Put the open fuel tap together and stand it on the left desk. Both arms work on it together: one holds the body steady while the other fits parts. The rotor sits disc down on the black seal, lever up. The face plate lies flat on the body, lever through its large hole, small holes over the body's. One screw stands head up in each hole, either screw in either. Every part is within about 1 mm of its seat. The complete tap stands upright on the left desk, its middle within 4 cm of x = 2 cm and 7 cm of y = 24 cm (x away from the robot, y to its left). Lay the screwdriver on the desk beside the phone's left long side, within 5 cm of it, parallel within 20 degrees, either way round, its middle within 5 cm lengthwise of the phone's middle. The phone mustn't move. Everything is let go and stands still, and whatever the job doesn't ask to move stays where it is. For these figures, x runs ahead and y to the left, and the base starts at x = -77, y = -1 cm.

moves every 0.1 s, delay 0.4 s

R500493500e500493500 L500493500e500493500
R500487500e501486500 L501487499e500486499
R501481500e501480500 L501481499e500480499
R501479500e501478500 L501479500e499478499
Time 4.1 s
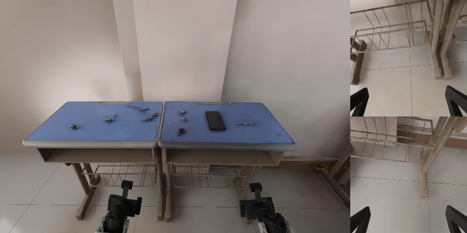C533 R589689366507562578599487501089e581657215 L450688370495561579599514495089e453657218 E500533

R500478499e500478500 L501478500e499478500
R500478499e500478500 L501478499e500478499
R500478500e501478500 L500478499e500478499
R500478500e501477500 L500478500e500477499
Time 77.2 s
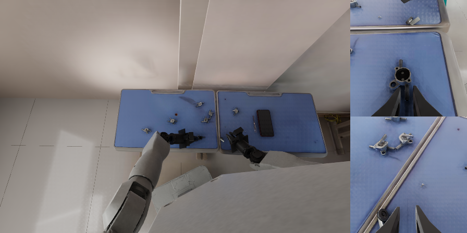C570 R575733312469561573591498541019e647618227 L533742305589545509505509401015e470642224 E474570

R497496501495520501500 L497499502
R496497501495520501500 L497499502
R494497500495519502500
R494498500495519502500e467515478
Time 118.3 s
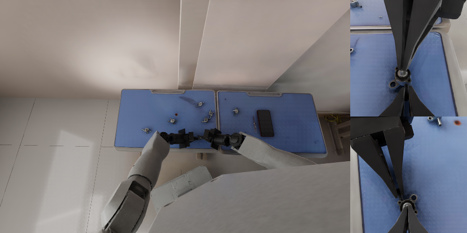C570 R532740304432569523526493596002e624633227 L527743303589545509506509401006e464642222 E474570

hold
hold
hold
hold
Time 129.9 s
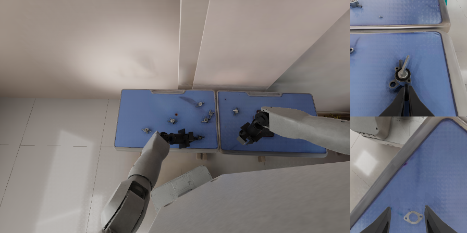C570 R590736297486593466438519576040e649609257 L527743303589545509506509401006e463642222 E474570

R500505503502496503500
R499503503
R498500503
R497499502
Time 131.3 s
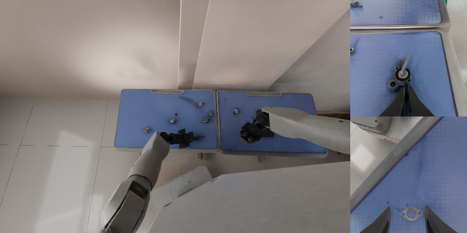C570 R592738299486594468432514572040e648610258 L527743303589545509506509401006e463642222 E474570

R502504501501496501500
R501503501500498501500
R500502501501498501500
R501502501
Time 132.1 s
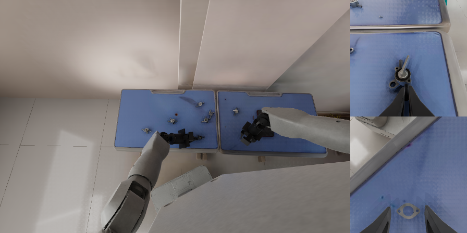C570 R594741301485594470426509566040e647610258 L527743303589545509506509401006e463642222 E474570

hold
R501501500
R501503500500498501500
hold
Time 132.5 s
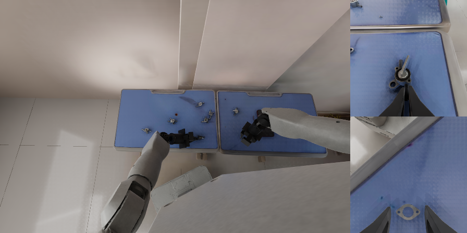C570 R594741301484594471425507565040e647610258 L527743303589545509506509401006e463642222 E474570

hold
R499499501
R499499501
hold
R499500501501499500500
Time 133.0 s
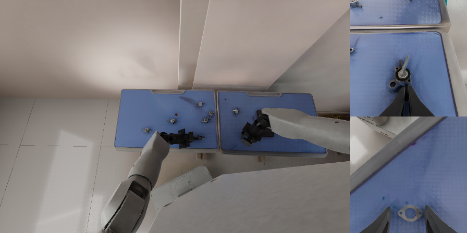C570 R594742301484594470424507564040e647611258 L527743303589545509506509401006e463642222 E474570

R499501502501498501500
hold
hold
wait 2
R501501500501499500500
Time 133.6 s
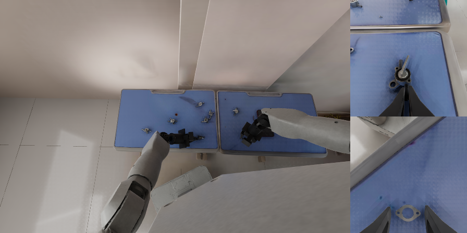C570 R594743301483594471422506563040e647611258 L527743303589545509506509401006e463642222 E474570

R501502500
hold
hold
hold
hold
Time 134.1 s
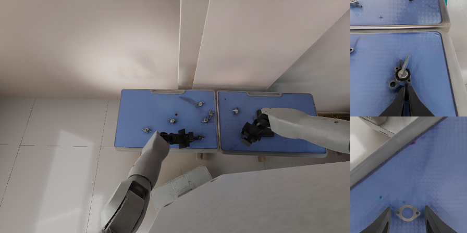C570 R594743301483594471422505562040e647611259 L527743303589545509506509401006e463642222 E474570

R500501501
R500500502
R500500501501500500495
R500500501501500500495
R501500501501500500495
R501500500500500500495
R501500500500500500495
R501500501500500500495
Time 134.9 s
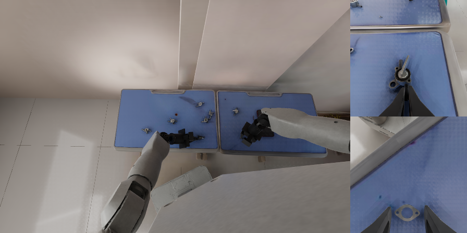C570 R593743301483594471421505562037e647611259 L527743303589545509506509401006e463642222 E474570

R500500501500500500495
R500500501501500500495
R499500501501501500495
R500500501501501500508
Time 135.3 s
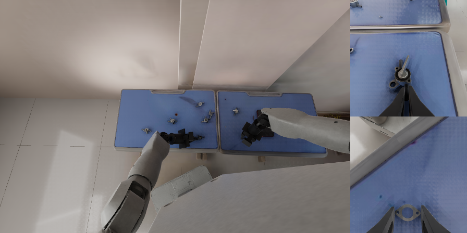C570 R594743301483594471421505561030e647611259 L527743303589545509506509401006e463642222 E474570

R499500502
R499500502
R499499503
R499499502
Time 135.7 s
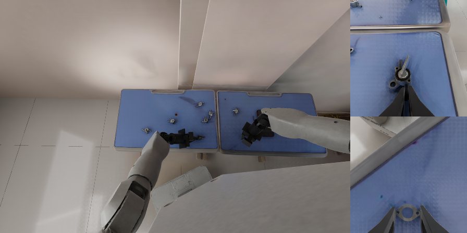C570 R594743301484594471421505561029e647611259 L527743303589545509506509401006e463642222 E474570

R499500502
R499500502
R499499502
hold
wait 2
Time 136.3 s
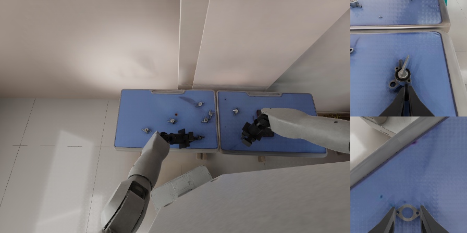C570 R594743301484594471421505561029e647610259 L527743303589545509506509401006e463642222 E474570

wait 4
R496490501499502502500
R494480501498504503500
R489483500494509506500
R486489499492513508500
R484496497491515509500
R480498494491515510500
R478499490491514511500
R479499491491514512500
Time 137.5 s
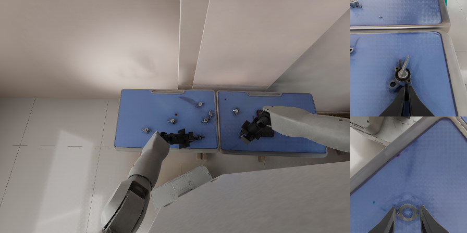C570 R589738303473591470430502571029e648610258 L527743303589545509506509401006e463642222 E474570

R480498492492514512500e491514483
R479497495494514512500e490513481
R478497492494515513500
R478498489494514514500
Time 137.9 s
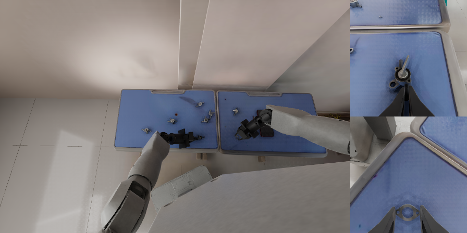C570 R580737302452582468447501585029e645614255 L527743303589545509506509401006e463642222 E474570

R478498491495514514500
R478498493496515514500
R478496496498515514500
R478497494498514514500
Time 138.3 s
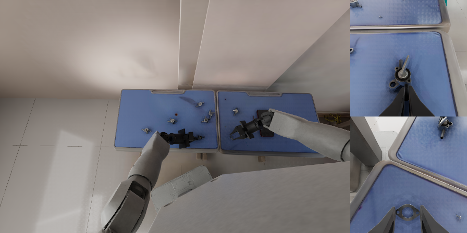C570 R573736303435572475464500593029e642618249 L527743303589545509506509401006e463642222 E474570

R477497492499514514500
R476497493500515514500
R477496492500515515500e478516470
R477497493501514515500e475517470
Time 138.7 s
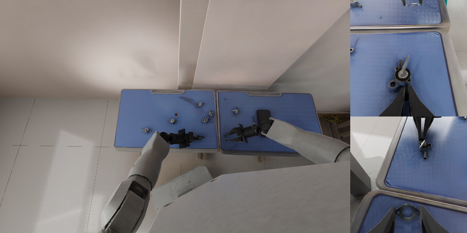C570 R564735301417555490487499599029e637624241 L527743303589545509506509401006e463642222 E474570

R473498492502515515500
R472499492502514514500
R481499494501508509500
R486502499500503504500
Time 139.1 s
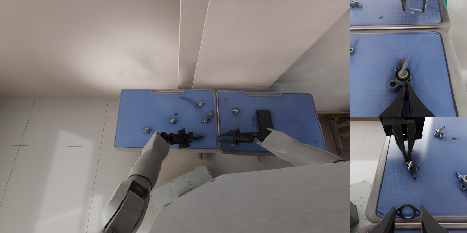C570 R556734302408538511510496599029e630629232 L527743303589545509506509401006e463642222 E474570

R489502505e484508498
R492502509e484508500
R489500506
R487501499
